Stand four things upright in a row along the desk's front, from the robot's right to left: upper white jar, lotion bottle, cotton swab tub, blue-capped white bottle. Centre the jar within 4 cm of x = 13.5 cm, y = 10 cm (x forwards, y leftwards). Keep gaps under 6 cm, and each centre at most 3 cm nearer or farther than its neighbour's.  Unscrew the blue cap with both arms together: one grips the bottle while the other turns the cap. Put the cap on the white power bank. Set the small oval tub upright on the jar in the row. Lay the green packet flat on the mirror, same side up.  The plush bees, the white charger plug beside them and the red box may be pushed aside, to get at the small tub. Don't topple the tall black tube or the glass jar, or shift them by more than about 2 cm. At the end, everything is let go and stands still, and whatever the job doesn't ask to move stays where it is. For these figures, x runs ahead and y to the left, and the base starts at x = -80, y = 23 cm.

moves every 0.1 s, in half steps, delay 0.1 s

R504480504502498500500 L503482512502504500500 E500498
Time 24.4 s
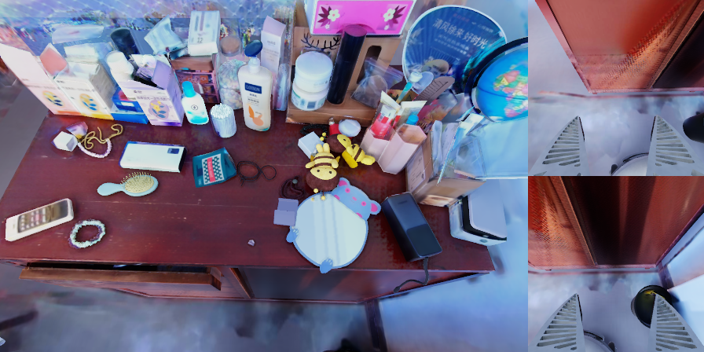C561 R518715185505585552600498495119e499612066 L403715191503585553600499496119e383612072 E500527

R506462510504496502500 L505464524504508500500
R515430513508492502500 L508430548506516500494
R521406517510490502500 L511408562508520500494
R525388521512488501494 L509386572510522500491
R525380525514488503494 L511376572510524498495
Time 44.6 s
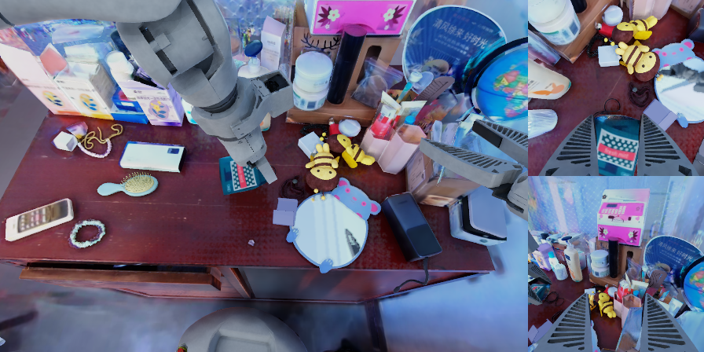C561 R572584314469547583594499535089e580588183 L504620321521596519550506414076e425508267 E500527

L625496438505498495490
L627502435503496494490e580502480
L628504433505496493490
L625502439507496493490
L604536448505496495490
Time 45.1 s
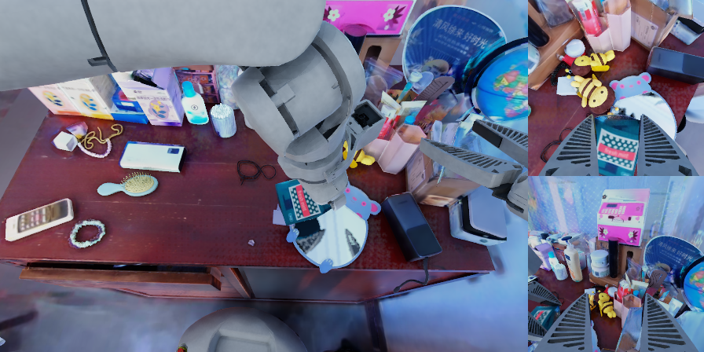C561 R572584314469547583594499535089e580588183 L532619306525594522553506415076e440509263 E500527

L583572455503496496490
L543586472e536566497
L515580490e515562504
L500558498
L502538498
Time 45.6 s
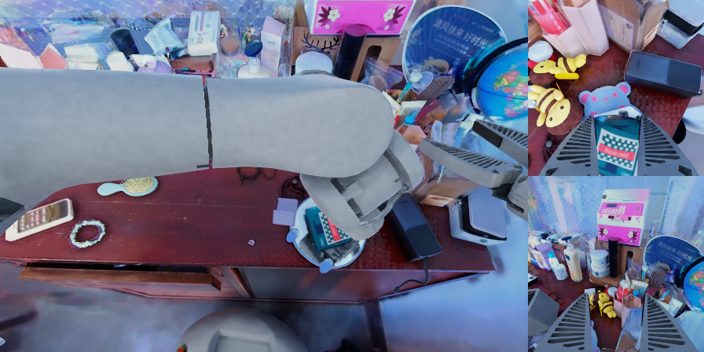C561 R572584314469547583594499535089e580588183 L545634298527593524555506417076e450519261 E500527

L500520502500500500517
L500510502500500502517
L500506502500500502515
L500506500
L498506502
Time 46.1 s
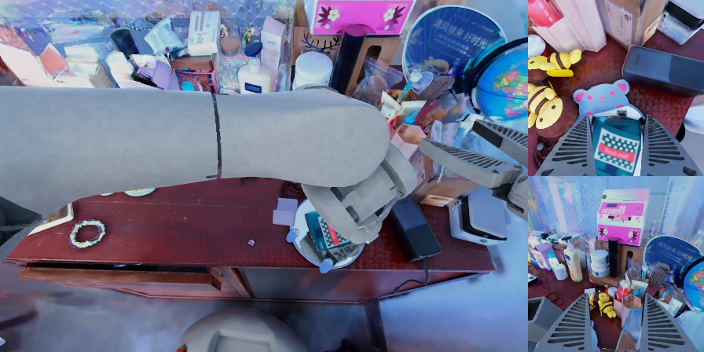C561 R572584314469547583594499535089e580588183 L546636298527593524555505416091e451521260 E500527

L496506502
L498504502
hold
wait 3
L500478500
L500458500
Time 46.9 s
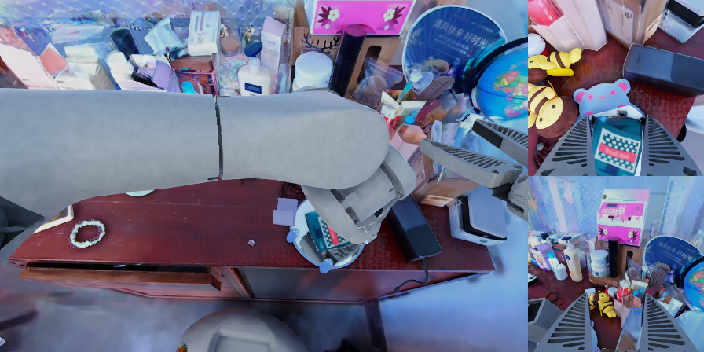C561 R572584314469547583594499535089e580588183 L545637299527593524555506416091e451520260 E500527

L494418503
L485392506
Re510490485 L461402513502504500500e446448517
Re514486480 L440426518504506501500e430456521
R488506504 L402456523502508502500
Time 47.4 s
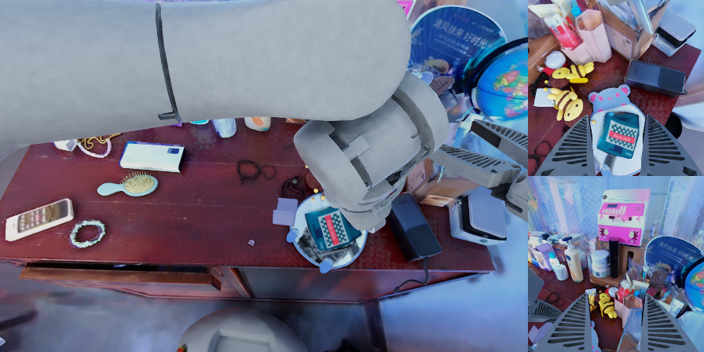C561 R572584314469547583594499535089e580588183 L539617299527593524553507415091e441511263 E500527

R469510508 L378468526502510502500
R438520516502502502495 L363480532502510502500
R416526523502502502495 L361482530502510502500
R395530528503502504500e462536515 L360484528502510502500
R391528530504504503500e460534515 L360486526503510504500
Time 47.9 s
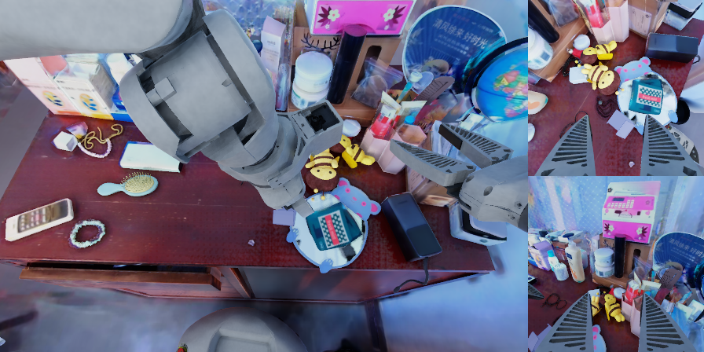C561 R560590318472547584594498533083e575593185 L511613305527593523544509411091e415507267 E500527

R391532530 L364490524503508504500e384488479
R389532529502504502500 L370492521502508502500e389488470
R387532531502506502500 L382484524502508502500
R383532533503506504500e442530518 L390486520502508502500
R381534534504504503495e449522513 L399490515500506502500
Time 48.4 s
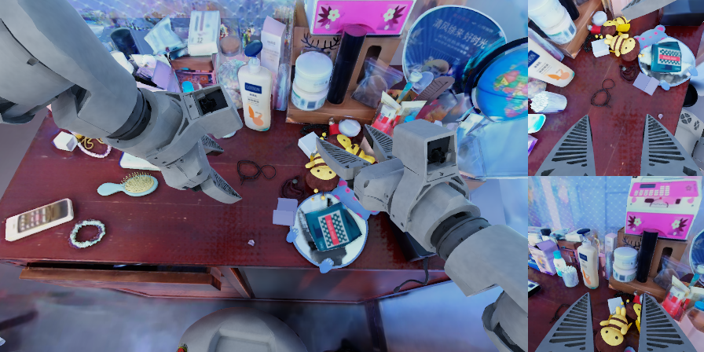C561 R529601326475545586596498529083e558604191 L477610312527593524535513407091e387506262 E500527

R385538533503506504495 L404496508498506502500e432486458
R386540535503506504500 L413494511500506502500e440476455
R384538537503506504500e440516518 L422480518504506499500
R386542537503508504500e442510518 L422480518504506497500
R390542537502508502500 L419486515502506500500
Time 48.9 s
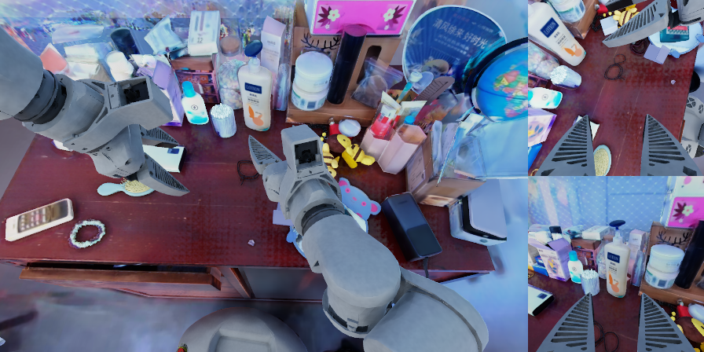C561 R498611335478543588597498525078e542608195 L455610315526594522529514405091e372505252 E500527

R399538531500508502500 L427486514502506500500
R409536530501506504500 L435484515502506500500
R436528520501504504496 L453486512
R461522513 L469486508504502497500
R487516506 L486490504
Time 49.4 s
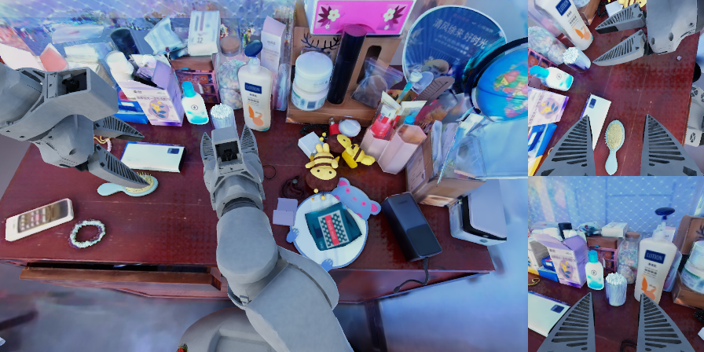C561 R478617341480541589597498522075e530609198 L440609317526594521526515404091e364504245 E500527

R500512500 L498494500e499488492
R508512497 L504496499e504488498
R505512495 L507486507
R505512495 L505490505
R505512495 L504492503
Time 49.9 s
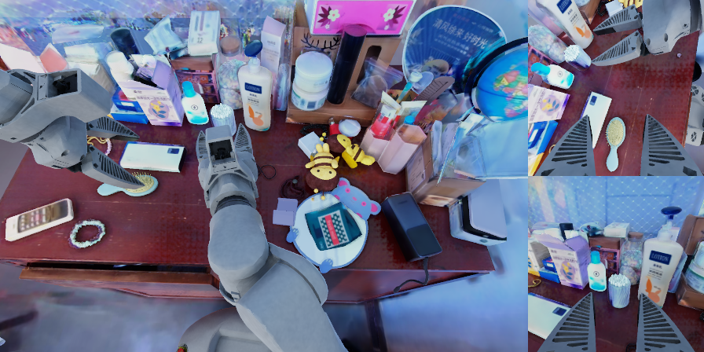C561 R476617342481540589598498522074e528609199 L439609317527594522525515404091e363503243 E500527

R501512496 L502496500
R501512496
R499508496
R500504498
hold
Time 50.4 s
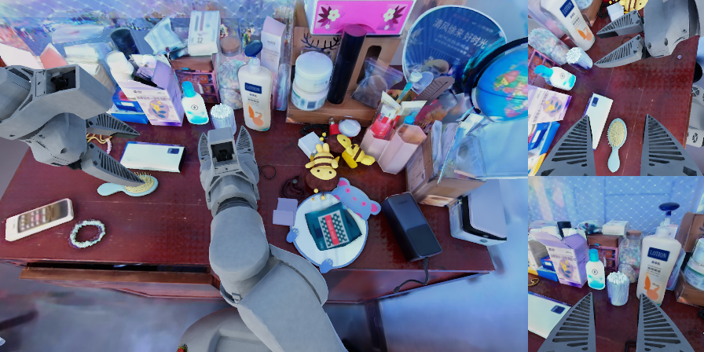C561 R477619342481541589598498521074e529609199 L439608318527594522525516405091e363503243 E500527

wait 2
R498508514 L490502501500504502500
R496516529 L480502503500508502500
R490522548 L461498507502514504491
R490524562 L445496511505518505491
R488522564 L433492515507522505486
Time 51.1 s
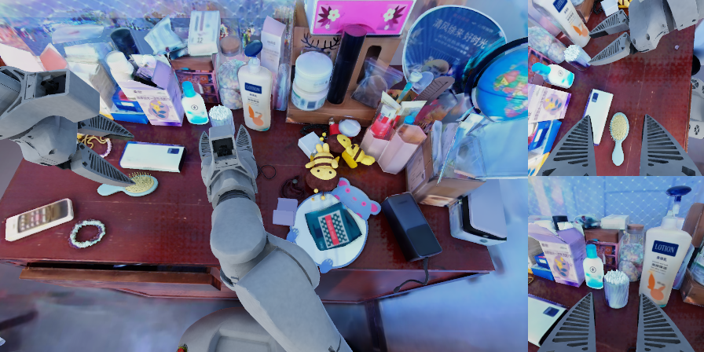C561 R475624348481542589598499521074e528608202 L433609318526594521517517403085e360504240 E500527

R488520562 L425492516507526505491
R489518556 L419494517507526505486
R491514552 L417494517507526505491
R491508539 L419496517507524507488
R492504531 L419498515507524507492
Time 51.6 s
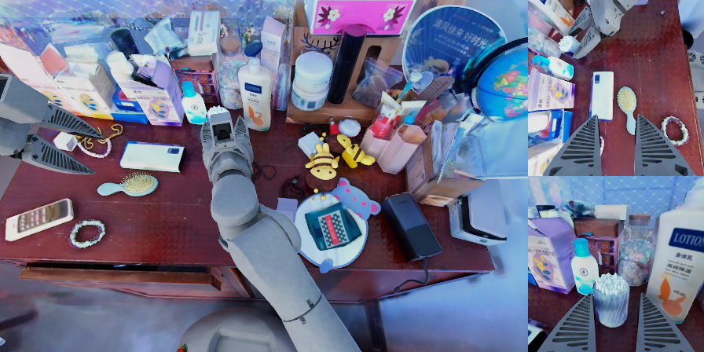C561 R473631361481542589598499521074e525605210 L415608321526594520492523403061e354507232 E500527

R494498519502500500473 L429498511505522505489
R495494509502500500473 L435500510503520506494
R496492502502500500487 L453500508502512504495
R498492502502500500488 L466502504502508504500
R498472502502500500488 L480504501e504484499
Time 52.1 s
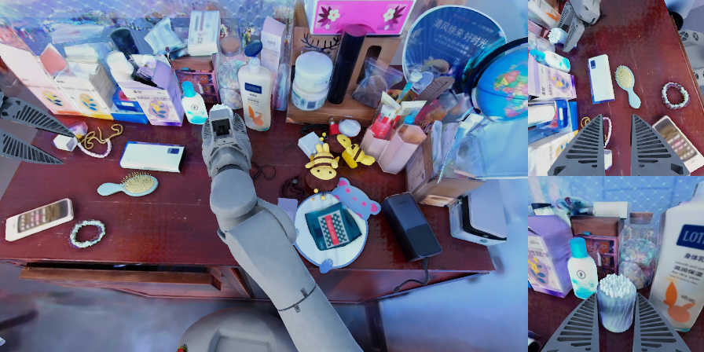C561 R472632363481542589598499521060e523603212 L401608324525595520475526407046e351510228 E500527

R498452502 L490504499e506478503
R502448504 L500474518
R500454502 L500484512
R500472502 L496498502
R498486502
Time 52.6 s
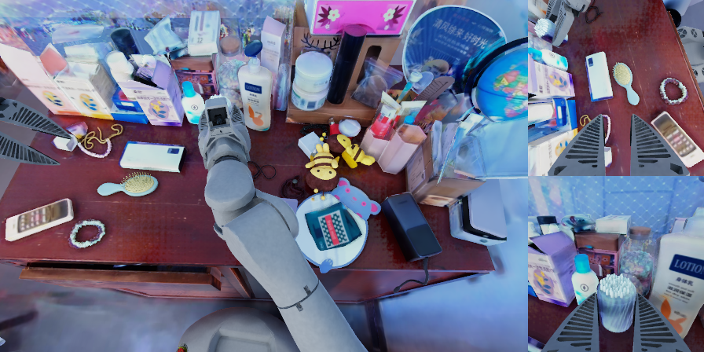C561 R472624363481541589598499521060e523603214 L399608324525595520474526407046e352508228 E500527

R500494502
R502494502
R502496502
R502496502
R500496502
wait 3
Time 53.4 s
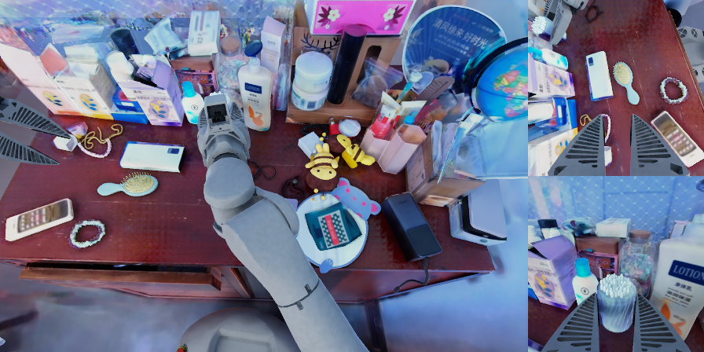C561 R472623364481541589598499521060e523603213 L399608324525595520474526407046e352508228 E500527

hold
R492500483500498500490
R483500466500496498490
R469504433498492498490
R454508407498488500490
R445510388498486500490
R442512380498484498490
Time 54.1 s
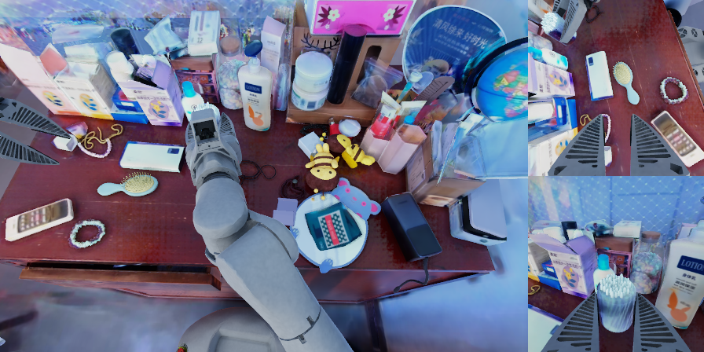C561 R464621348475541588596499528060e525607205 L399608324525595520474526407046e352508228 E500527

R440510377498484498490
R442510376498486500490e504522421
R442510376498486500490e502518419
R444510378500486498490
R449518388500486498490
